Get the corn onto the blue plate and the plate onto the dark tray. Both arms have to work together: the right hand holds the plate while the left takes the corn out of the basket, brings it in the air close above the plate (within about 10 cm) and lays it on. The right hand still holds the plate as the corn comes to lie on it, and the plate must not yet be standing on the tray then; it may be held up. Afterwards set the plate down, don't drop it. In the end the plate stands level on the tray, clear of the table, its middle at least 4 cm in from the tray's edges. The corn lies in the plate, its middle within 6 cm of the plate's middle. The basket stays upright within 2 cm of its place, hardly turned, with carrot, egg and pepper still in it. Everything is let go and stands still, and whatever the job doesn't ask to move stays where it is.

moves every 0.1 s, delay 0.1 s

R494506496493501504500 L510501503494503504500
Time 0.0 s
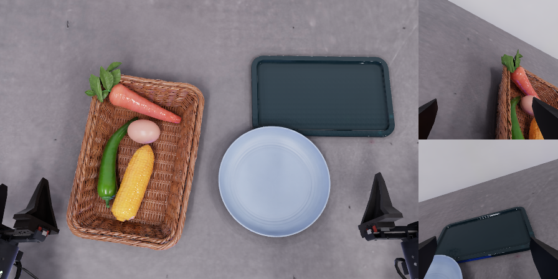C574 R572656278493517598595532501088 L430659277514528595589454501088

R488511493486502508500 L519502505487507508500
R489515491482505510490 L522500507486508511500
R491517490481506510490 L521500507486507511500
R491517490481507511485 L521501507486507511493
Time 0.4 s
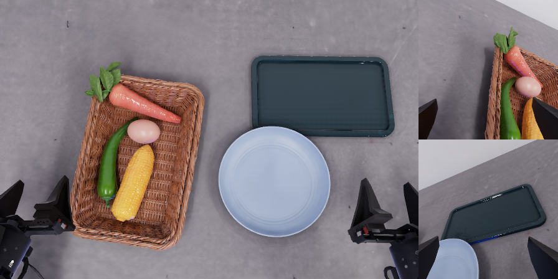C574 R566659275490533594591540496082 L438660278520546587592462498088

R490516490481507511489 L521501507485507511493
R490515490481506511485 L522503506485508512492
R489514491482506511490 L522503506485508512500
R488514490482506510486 L522504505484508511494
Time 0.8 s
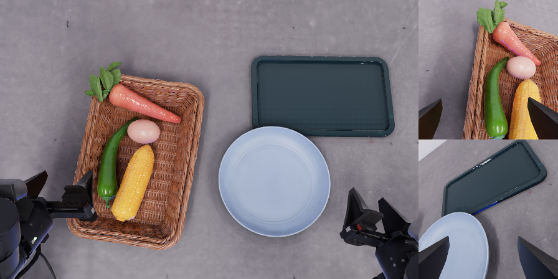C574 R559666270487557581584550478061 L448661281521567571597476494077

R488514490482506510490 L522503505484508511500
R489514490482506510485 L522504504484509511495
R487514490482505511489 L521504504484509512500
R486513491483504510485 L520504503485508511495
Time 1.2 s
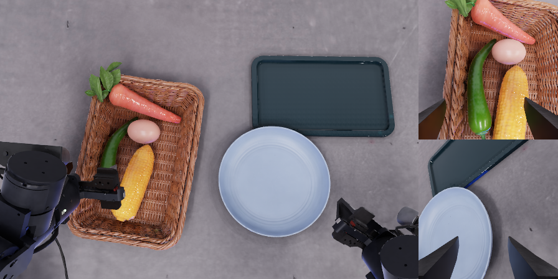C574 R554670266483573566575553461042 L458662284519583552598486486071

R488510492485503509490 L517504502487507510500
R491508493488503507495 L512504501489506508500
R494506495489503506500 L509503501490506508500
R496505496490503506500 L508503500490506507500
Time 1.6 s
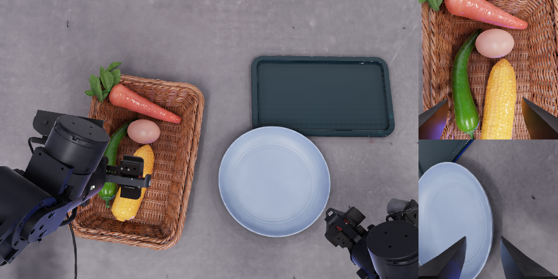C574 R550673264477580555569553451033 L463662286514591539598493481068

R496504497491502505500 L508503499491505506500
R496504497492502504500 L507503498491505505500
R498503498495501502500 L505502498494504504500
R498503497492502504500 L504503498491505505500
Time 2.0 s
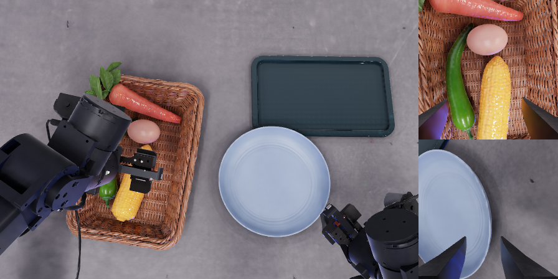C574 R548675262472584545564552444033 L466663286510595528597497476068

R498503497487502507500 L506502498488507508500
R498503497488502506500 L505503497489507507500
R498502498494500503500 L501503495493504504500
R500501499 L499502496496502502500
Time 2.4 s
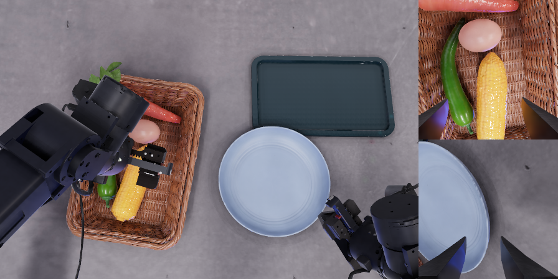C574 R547675262467587536559549436033 L468663287505598518595500470068

L500502498
L500502499
L500502499
L500502499
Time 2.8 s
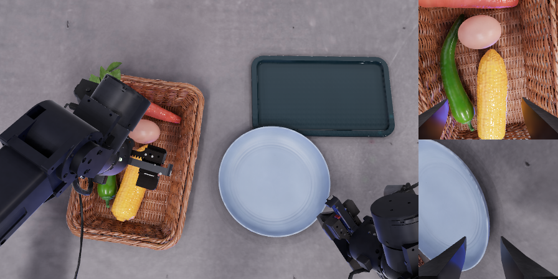C574 R546675262466587535559549436033 L468663286504599516595501469068

hold
hold
hold
hold
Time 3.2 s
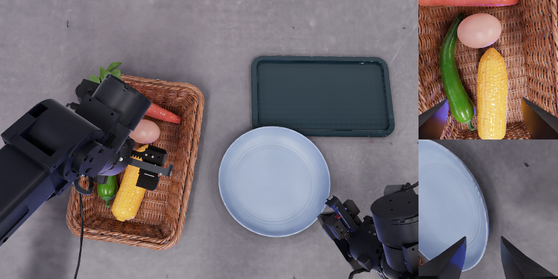C574 R547675262466588535559548436033 L468663286504599515595501469068

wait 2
R496507499500500500491 L504514497500500500493
R492515499500500500491 L507527495500501500493
R491518502500501500492 L508536498501501500493
R492515507501502501495 L507537504
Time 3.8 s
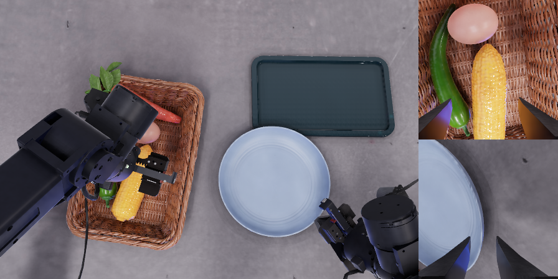C574 R545679261467588534561547436024 L469670284503599514595501467060

R495507506 L504522506
R496505505 L503514506
R496507504 L502514505
R497508504 L500516503
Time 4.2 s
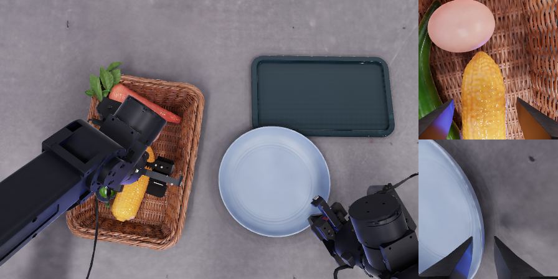C574 R544683263467588535560548436020 L471679285504599515594501467058

R497506504 L500512504
R498503503501500500480 L500506504501499500460
R499501501501500500480 L499502502501499500460
R499500500500501500493 L499501501500500500460
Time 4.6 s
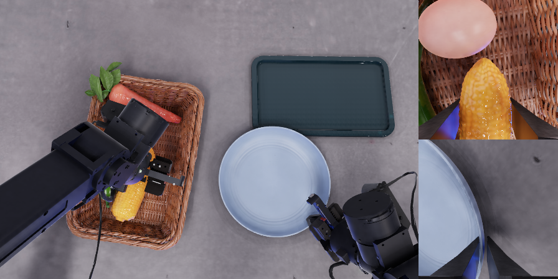C574 R543685264467588535560548436004 L471683286504599515595501467043

L499501501500500500460
L499501501501500500460
hold
R500494502 L499490501
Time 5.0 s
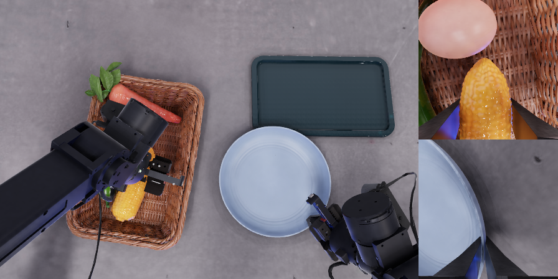C574 R543685264468588535560548436004 L471683286505599515594501467043

R501486504 L499479501
R502479511 L503465500
R502476517 L506458499
R501482516 L508468496
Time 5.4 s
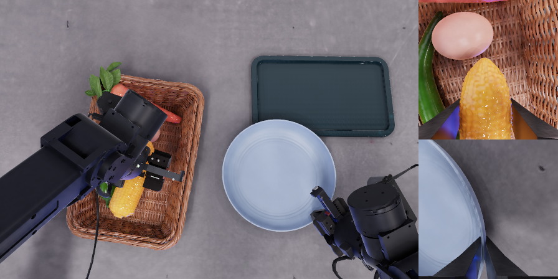C574 R544680267469588535559547434004 L472674287505599516594501467043

R500489511 L507481495
R500493508 L506489495
R499494507 L505491498
R498494506 L504492498
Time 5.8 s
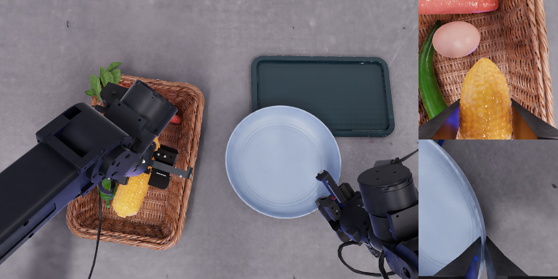C574 R545676271469589534559546434004 L475666286505599516594501467043

R498494506 L504493498
R499494506 L504493498
R499494506 L504493499
R498495505 L504494499
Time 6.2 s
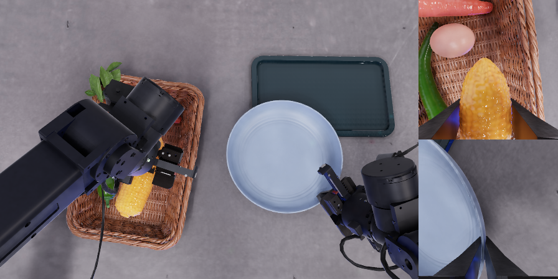C574 R545675273469589534559546434004 L477664286505599516594501467043

R497496504 L502496499
R497497502 L500498499
R498497501
R498497501
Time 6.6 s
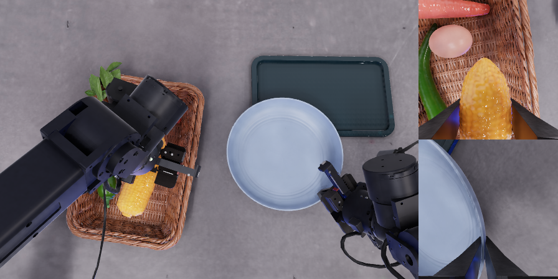C574 R545674273469589534559546434004 L478662286505599516594501467043

R497497502
R498498502
R499499501
R499499501
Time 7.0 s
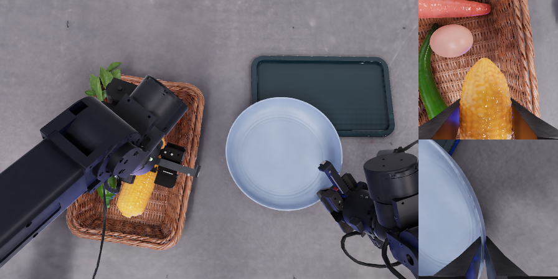C574 R545674274468588534559547435004 L478662286504599516594501467043

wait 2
L514495503500495498490
L528490506500489496490
L522493504499491497490
L521496504499490497490
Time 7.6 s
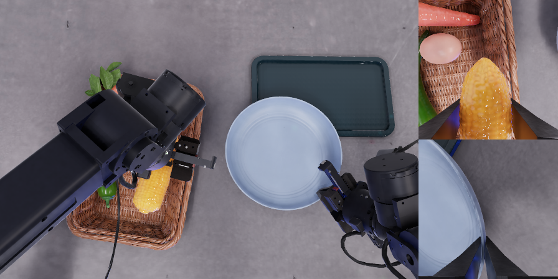C574 R545673274468588534559547435004 L485659288506598517597498475043

L528495506499488496490
L534494507500488495490
L534496506499487495490
L534498507499485495490
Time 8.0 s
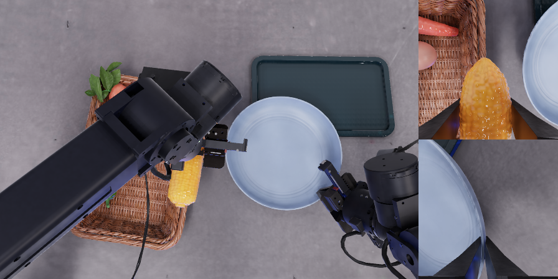C574 R545673274468588535559547435004 L496657291509598518599494487043

L531500506499486496490
L531504506499486496490
L532506508500485495490
L526507506500487496490
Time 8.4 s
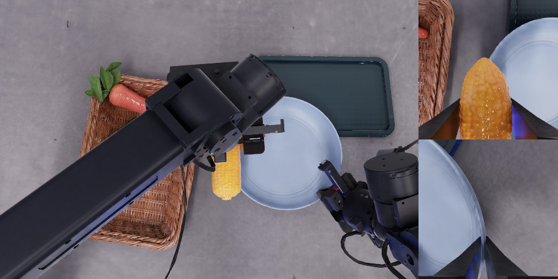C574 R545673274468588535559547435004 L509658293512597519599487504043

L526510507500486496490
L529514510500483495490
L521513507500487496490
L517517506500488496490
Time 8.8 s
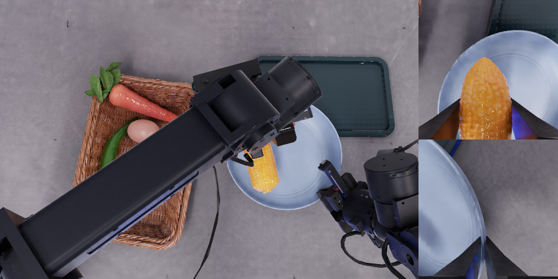C574 R545673274468588535559547435004 L520662296514597521596482522043

L519521509501486495490
L517525508501490496490
L511524506501495499490
L505517505
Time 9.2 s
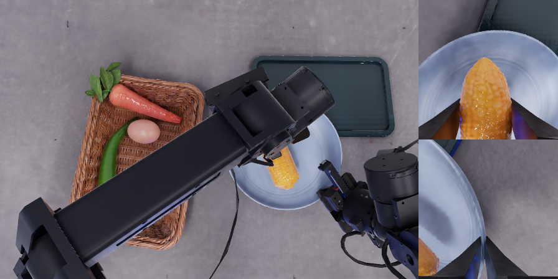C574 R545673274468588535559547435004 L526669298516596523591477534043

L502514504
L500509503500500500518
L500505502500500500518
L499504501500500501515
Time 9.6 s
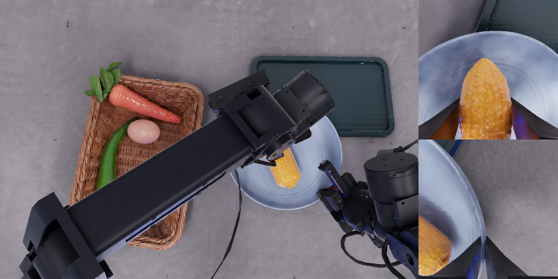C574 R545673274468588535559547435004 L527673299516596524591476535051

L499503501
L499503501
L498504501
L498503501
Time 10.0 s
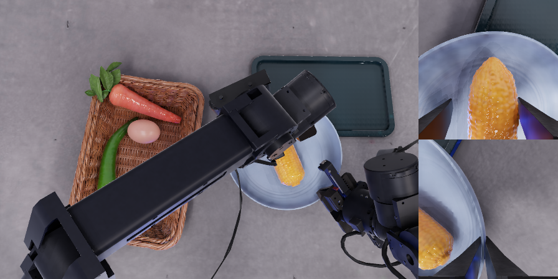C574 R545673274468588534559547435004 L527673299516596524591476535060

L496493498
L494483496
R504500506 L490472492
R509500513 L487464490
